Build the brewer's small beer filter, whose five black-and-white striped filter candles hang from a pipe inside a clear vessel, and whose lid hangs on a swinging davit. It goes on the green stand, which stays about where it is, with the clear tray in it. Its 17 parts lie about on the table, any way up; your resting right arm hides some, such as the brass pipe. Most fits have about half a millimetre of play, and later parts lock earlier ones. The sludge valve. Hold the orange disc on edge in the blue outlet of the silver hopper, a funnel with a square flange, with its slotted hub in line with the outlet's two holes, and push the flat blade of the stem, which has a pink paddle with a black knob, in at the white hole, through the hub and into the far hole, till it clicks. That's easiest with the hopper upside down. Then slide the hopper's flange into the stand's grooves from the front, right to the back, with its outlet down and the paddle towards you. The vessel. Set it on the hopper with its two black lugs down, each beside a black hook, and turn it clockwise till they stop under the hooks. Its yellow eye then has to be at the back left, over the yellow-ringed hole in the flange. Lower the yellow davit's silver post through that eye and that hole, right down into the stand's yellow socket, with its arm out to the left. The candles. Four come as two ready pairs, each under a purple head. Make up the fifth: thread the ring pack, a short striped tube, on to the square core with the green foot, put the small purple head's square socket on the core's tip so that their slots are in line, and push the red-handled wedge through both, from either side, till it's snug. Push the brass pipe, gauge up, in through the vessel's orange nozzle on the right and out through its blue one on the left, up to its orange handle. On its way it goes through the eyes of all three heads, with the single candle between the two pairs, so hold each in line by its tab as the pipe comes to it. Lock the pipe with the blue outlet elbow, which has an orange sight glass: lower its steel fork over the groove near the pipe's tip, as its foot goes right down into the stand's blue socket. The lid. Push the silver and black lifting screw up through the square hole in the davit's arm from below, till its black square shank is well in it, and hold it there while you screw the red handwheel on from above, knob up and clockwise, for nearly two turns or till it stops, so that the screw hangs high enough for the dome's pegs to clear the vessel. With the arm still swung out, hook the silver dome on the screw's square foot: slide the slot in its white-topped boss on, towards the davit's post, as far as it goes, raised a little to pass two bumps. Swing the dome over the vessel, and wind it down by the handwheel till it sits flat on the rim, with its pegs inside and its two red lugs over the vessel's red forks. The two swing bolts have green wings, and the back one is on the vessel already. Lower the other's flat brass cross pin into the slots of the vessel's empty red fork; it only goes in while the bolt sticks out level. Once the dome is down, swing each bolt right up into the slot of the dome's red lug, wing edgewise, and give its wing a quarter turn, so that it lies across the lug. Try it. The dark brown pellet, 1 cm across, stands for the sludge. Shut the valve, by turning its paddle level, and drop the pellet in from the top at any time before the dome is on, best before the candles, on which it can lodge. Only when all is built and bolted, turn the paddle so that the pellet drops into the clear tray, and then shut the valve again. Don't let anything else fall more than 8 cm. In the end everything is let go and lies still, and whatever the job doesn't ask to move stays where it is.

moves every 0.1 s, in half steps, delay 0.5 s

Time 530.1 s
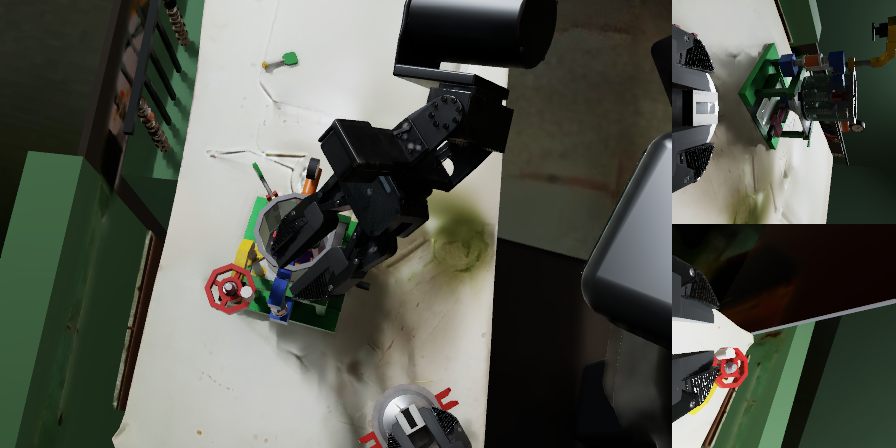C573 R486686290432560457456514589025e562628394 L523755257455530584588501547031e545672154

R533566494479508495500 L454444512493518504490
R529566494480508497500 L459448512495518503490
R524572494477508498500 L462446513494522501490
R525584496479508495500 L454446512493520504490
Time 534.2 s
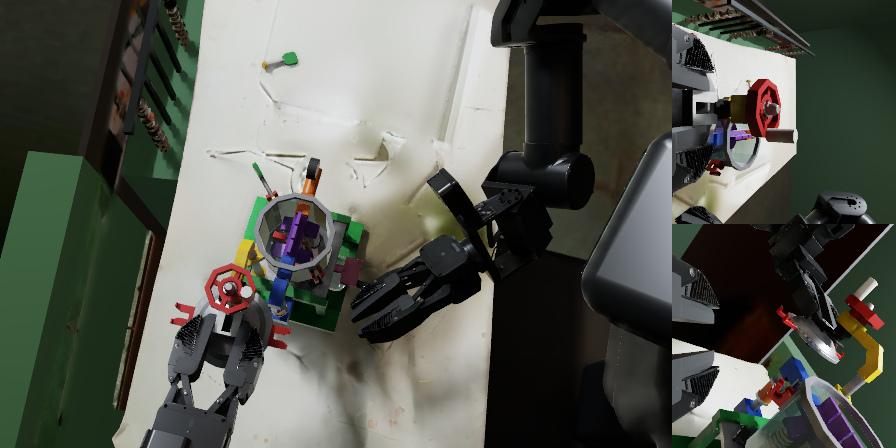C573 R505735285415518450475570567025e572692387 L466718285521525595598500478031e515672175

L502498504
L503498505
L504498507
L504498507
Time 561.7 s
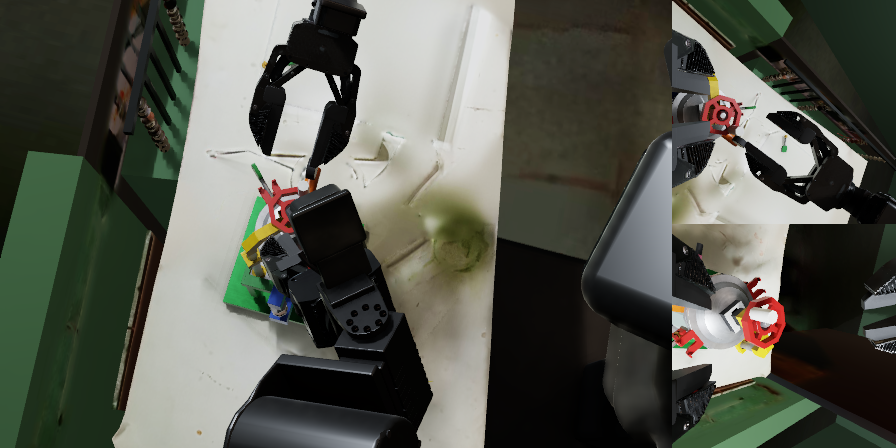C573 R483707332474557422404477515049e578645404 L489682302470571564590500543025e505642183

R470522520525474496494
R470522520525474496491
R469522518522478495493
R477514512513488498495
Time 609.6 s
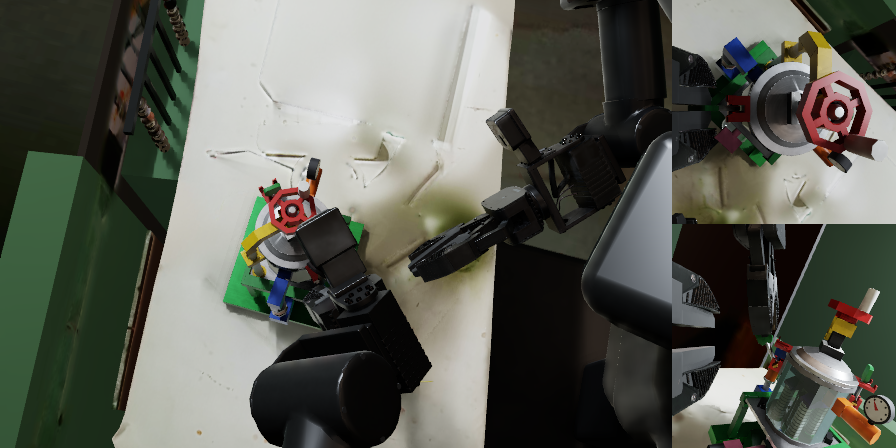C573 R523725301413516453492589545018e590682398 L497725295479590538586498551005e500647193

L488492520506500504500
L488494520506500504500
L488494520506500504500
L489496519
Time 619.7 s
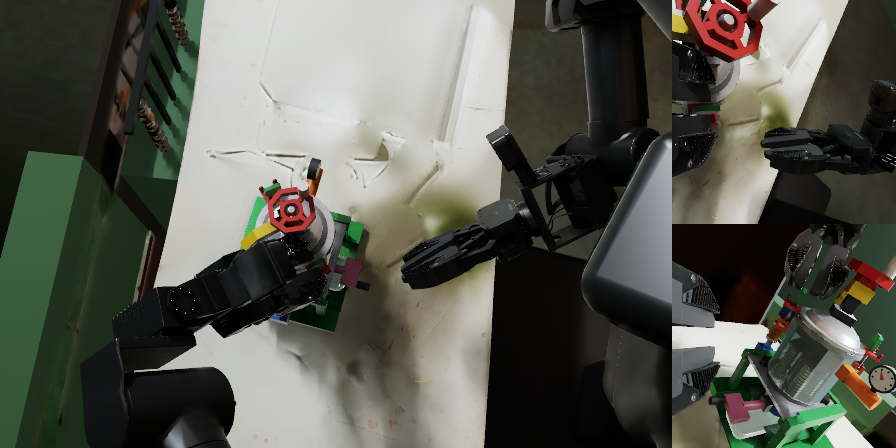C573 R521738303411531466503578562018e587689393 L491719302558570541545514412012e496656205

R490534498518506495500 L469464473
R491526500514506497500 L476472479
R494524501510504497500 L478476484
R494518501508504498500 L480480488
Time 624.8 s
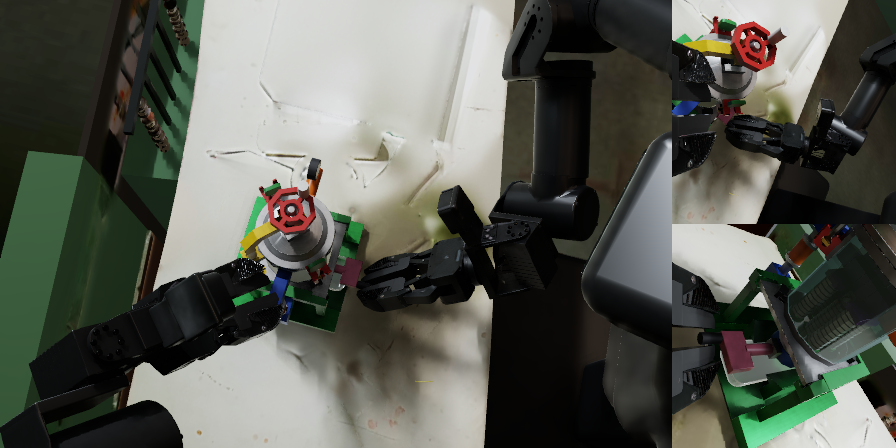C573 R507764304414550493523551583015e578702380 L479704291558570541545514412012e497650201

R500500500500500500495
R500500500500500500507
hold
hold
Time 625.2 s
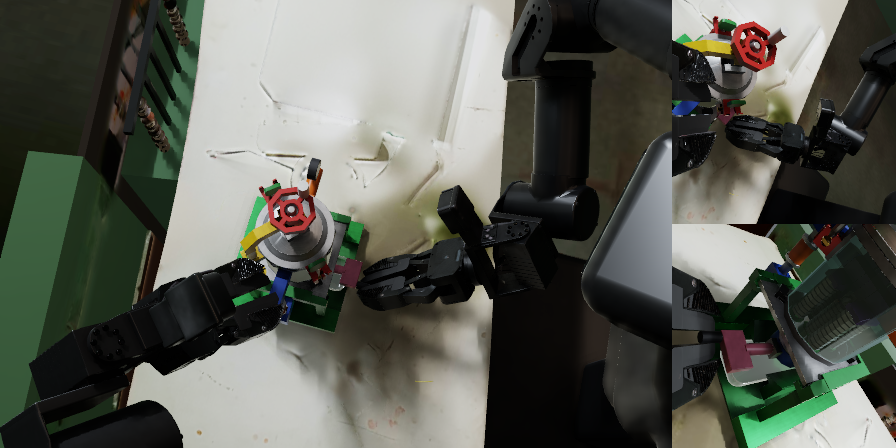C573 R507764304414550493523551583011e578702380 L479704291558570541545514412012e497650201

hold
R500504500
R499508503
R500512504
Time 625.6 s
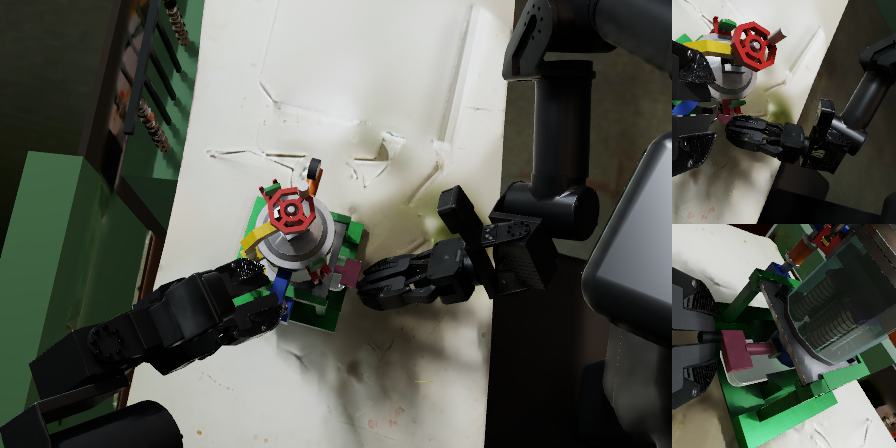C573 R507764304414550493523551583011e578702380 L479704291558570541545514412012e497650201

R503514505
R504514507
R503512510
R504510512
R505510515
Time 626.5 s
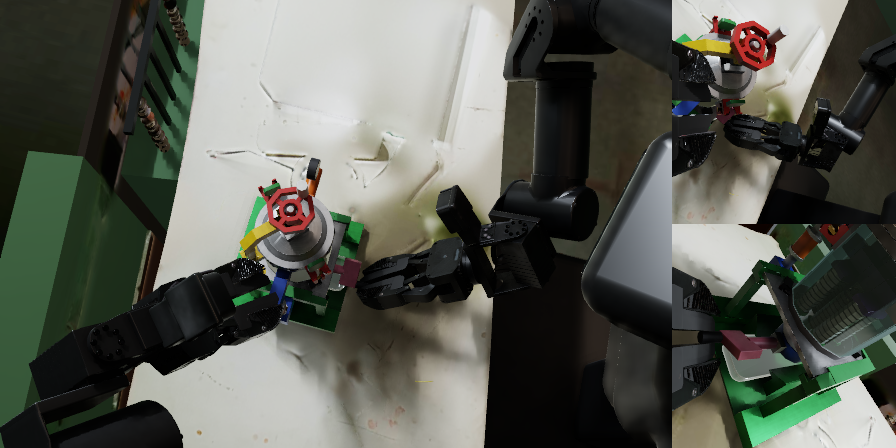C573 R507767305413550493522551583011e579703380 L479704291558570541545514412012e497650201

hold
hold
hold
hold
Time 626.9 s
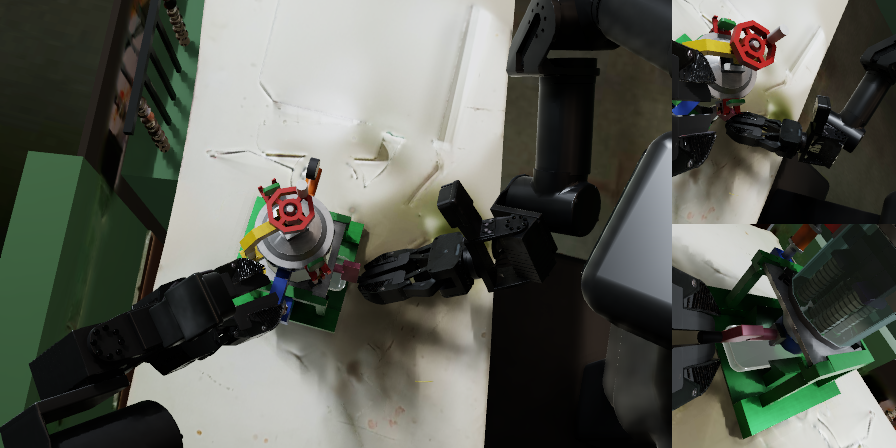C573 R508768307413550493522551583011e580702381 L479704291558570541545514412012e497650201

hold
hold
hold
hold
hold
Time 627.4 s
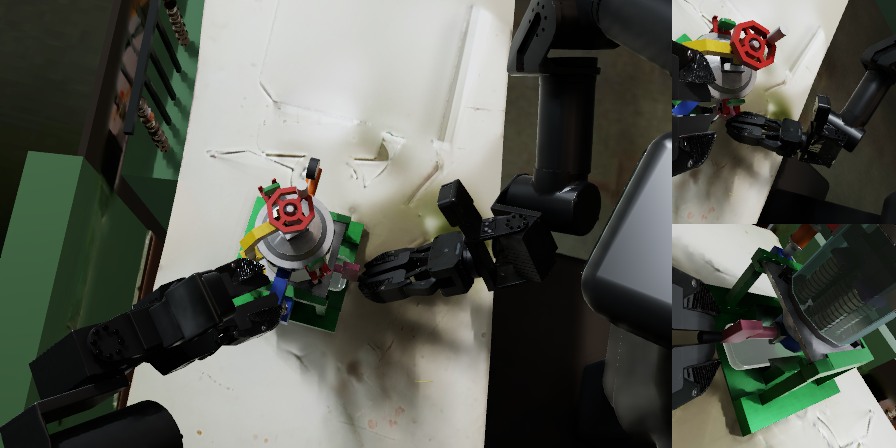C573 R508768308413550493523551583011e580702381 L479704291558570541545514412012e497650201

hold
hold
hold
hold
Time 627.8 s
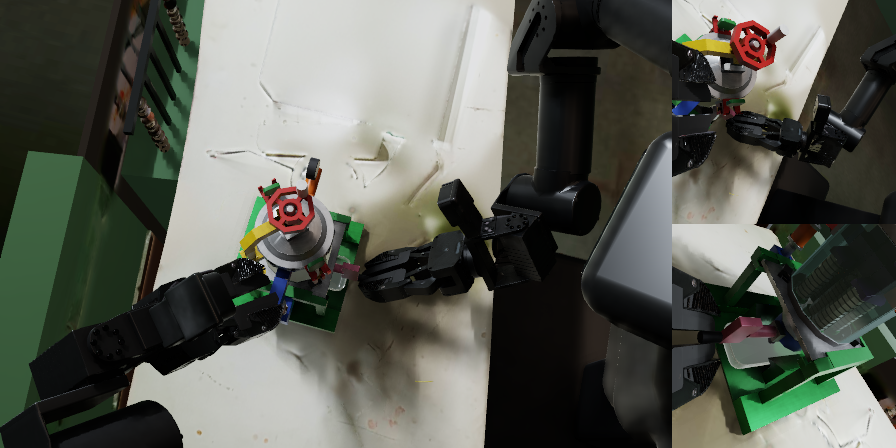C573 R508768308414550493523551583011e580702381 L479704291558570541545514412012e497650201

R500500496
R498500492
R496496488
R495496487
R495492487
R495490487
R496488488
R495486489
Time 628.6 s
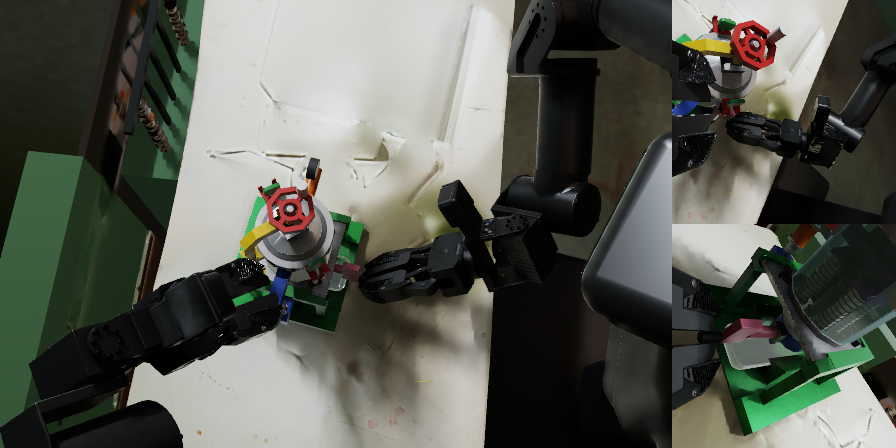C573 R508768307414550494523551583011e580702380 L479704291558570541545514412012e497650201

R495486491
R495484494
R495488496
R495492498
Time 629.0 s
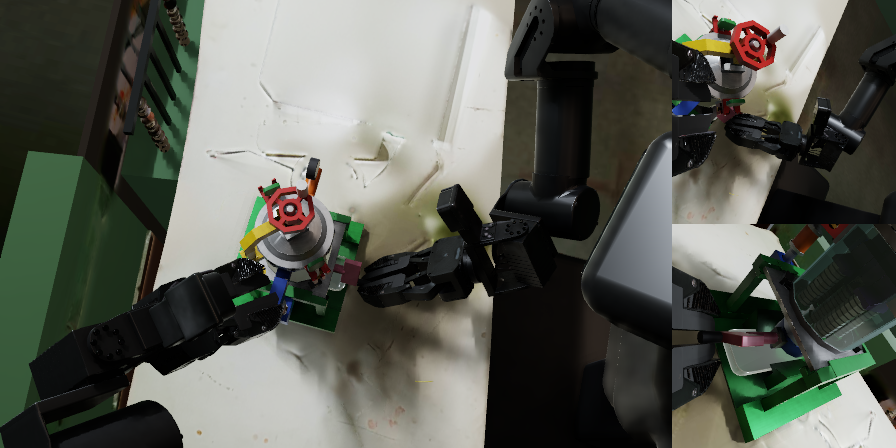C573 R508767306414550494524550583011e579703380 L479704291558570541545514412012e497650201

R495496498
R495496498
R495496498
R495496498
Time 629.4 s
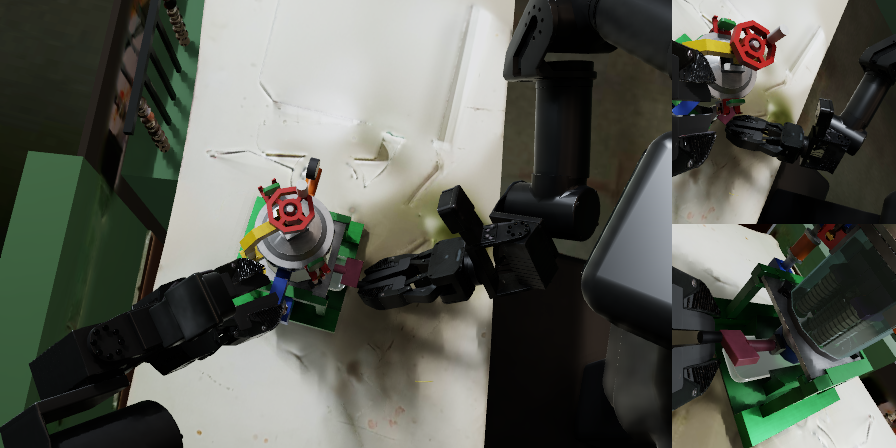C573 R508765305414551494524551583011e578703380 L479704291558570541545514412012e497650201

R495496498
R496498497
hold
hold
hold
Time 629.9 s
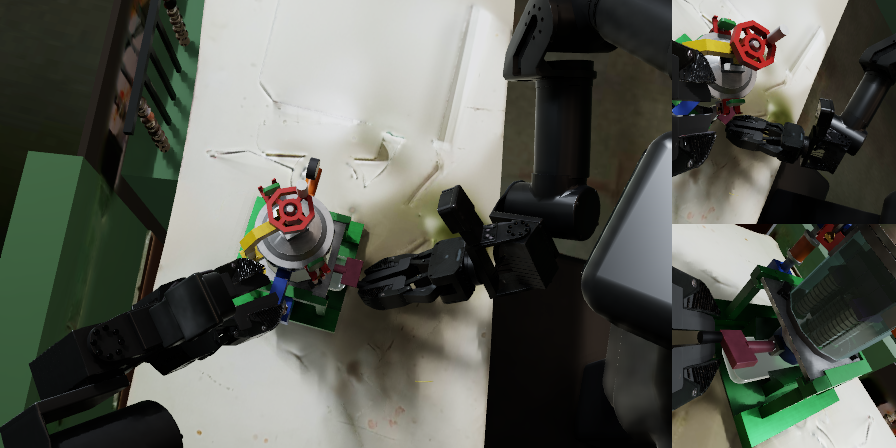C573 R508765304414550494523551583011e578702380 L479704291558570541545514412012e497650201

R500500500501500502514
R500500500501500502512
R503502501500500500509
R503502501
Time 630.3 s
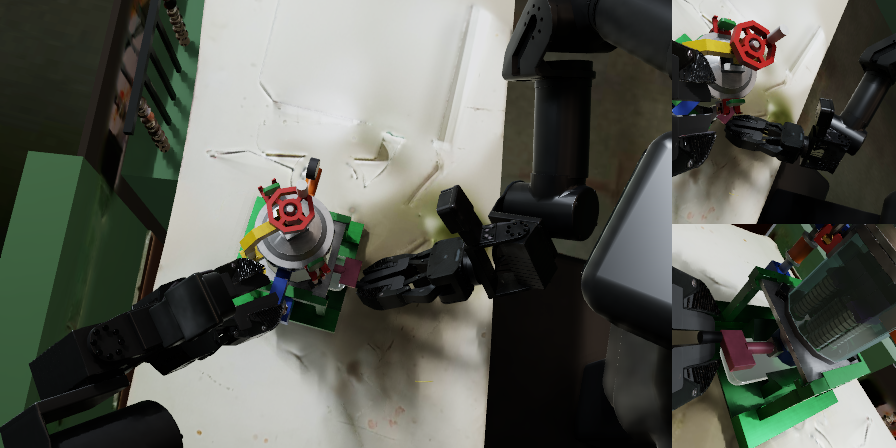C573 R507765304414550494523551583011e578702380 L479704291558570541545514412012e497650201

hold
R504502503
R504502503
R503502501
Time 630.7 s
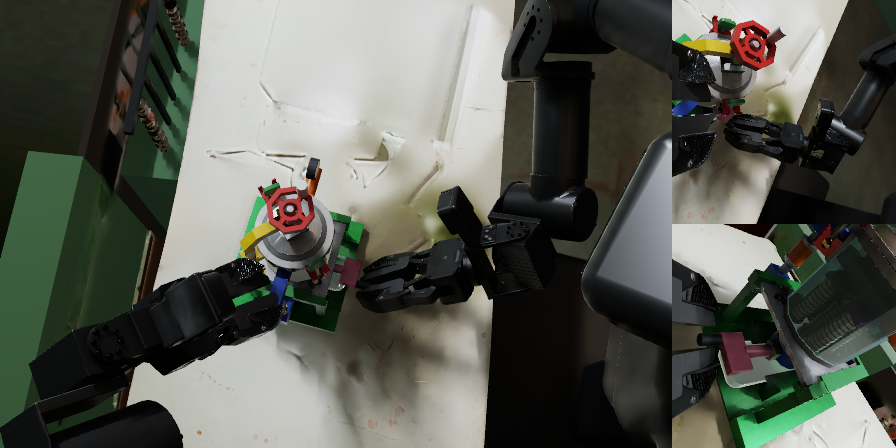C573 R507764304413549493522551583021e578703379 L479704291558570541545514412012e497650201

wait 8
R513496503
R521490503
R531486504
R536486509
R542490526
R544492534
R540494534
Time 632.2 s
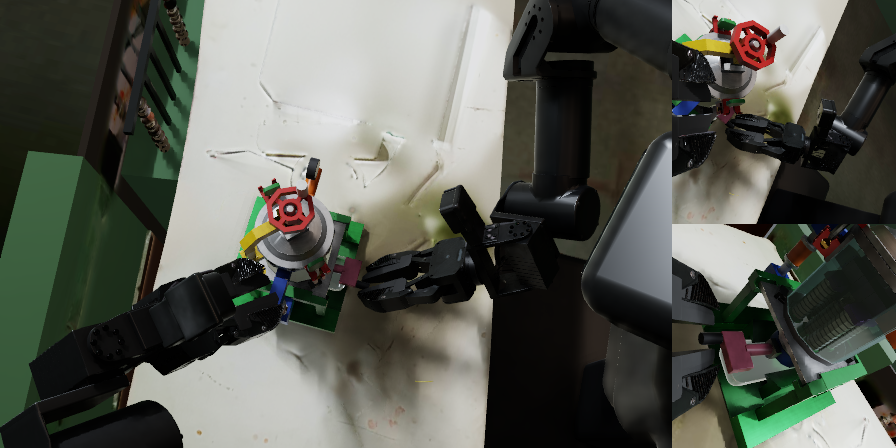C573 R508763304413549494523551583022e579702380 L479704291558570541545514412012e497650201

R530496523
R525498519
R521496514
R518498513
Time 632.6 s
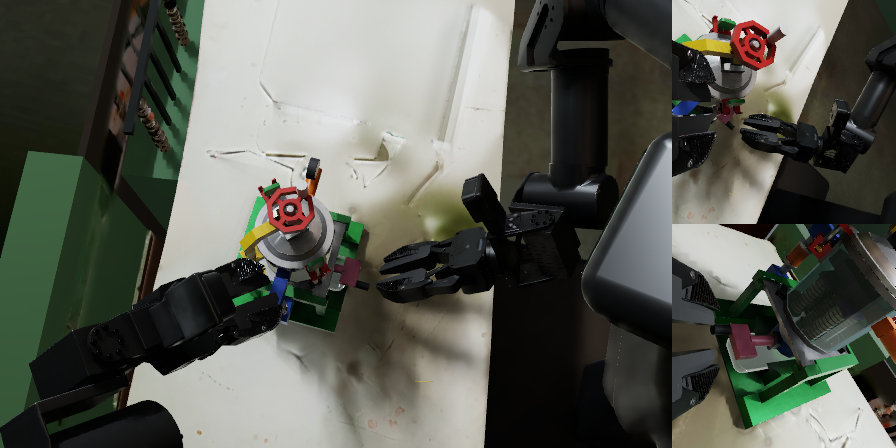C573 R516760308413549494523551583022e583700384 L479704291558570541545514412012e497650201

R514496511
R513498509
R513498507
R513498507
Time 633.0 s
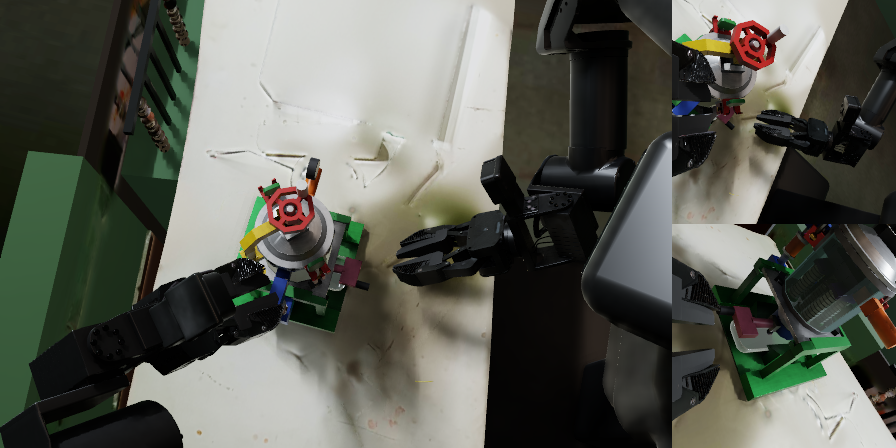C573 R521760314413549494523551583022e588697388 L479704291558570541545514412012e497650201

R513498507
R507498505
hold
hold
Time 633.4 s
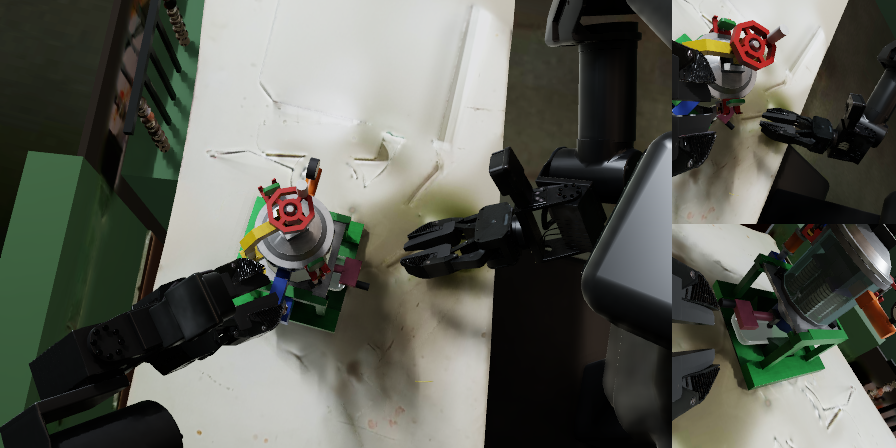C573 R524759316413549494523551583022e590695390 L479704291558570541545514412012e497650201

hold
hold
hold
hold
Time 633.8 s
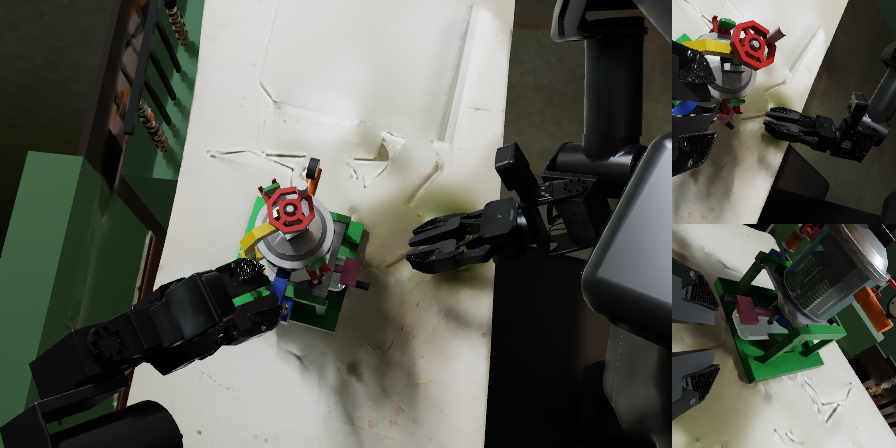C573 R526759318413550494523551583022e591694391 L479704291558570541545514412012e497650201

hold
hold
hold
hold
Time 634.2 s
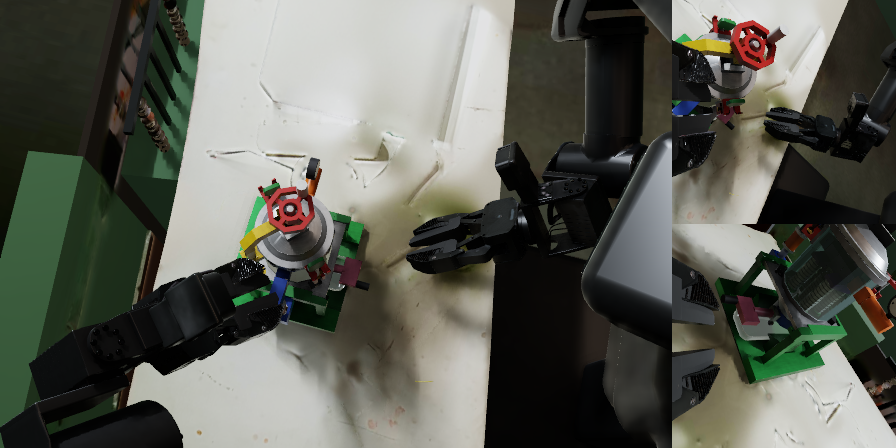C573 R526759318413550494523551583022e591694391 L479704291558570541545514412012e497650201

hold
hold
hold
hold
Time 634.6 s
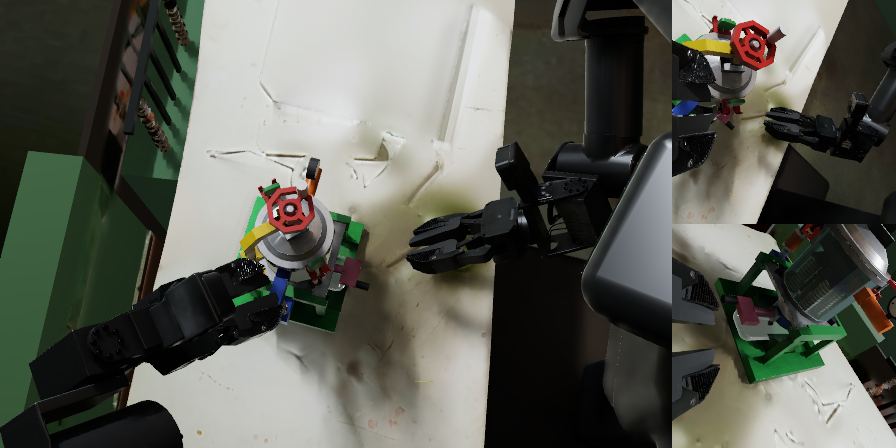C573 R526759318413549493523551583022e591694391 L479704291558570541545514412012e497650201

hold
hold
hold
hold
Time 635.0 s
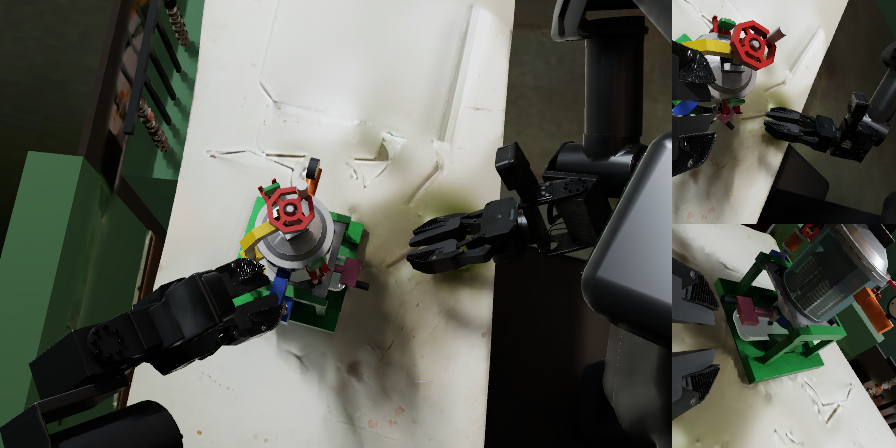C573 R526759318413549493523551583022e591694391 L479704291558570541545514412012e497650201

done
